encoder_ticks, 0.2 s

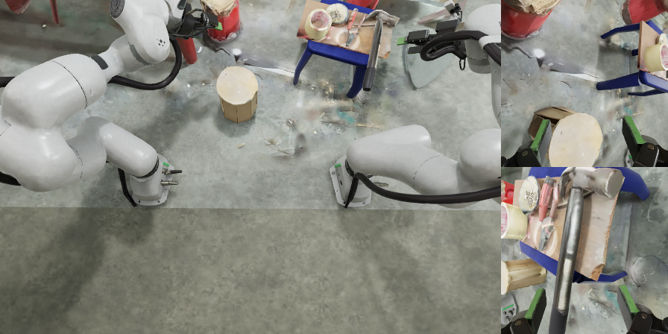R joints 17 -39 -51 -148 18 121 -31, 388 -531 317, 33 61 -72, 5 -77 -64, 84. L joints -30 -34 -1 -155 -42 153 0, 403 145 364, 35 -56 -75, -5 -81 59, 84. Camera -261 11 1231, 22 0 -98, 1 -100 1
2236,1610,1467,366,2251,3423,1697,84,1710,1662,2032,289,1565,3785,2047,84

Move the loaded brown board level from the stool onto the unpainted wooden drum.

2316,1659,1363,423,2303,3363,1640,79,1617,1758,2079,347,1434,3844,2139,79
